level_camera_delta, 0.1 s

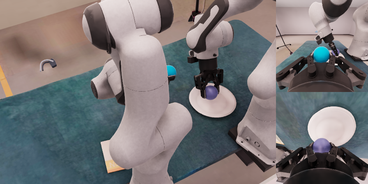R 306 1040 973, 14 86 -48, 88 12 47, 59. L 122 949 997, 85 21 48, 50 0 -87, 50. Camera 1118, 0 73 68, 100 0 0

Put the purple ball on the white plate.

R525503497500500500460 L498500500500499501460
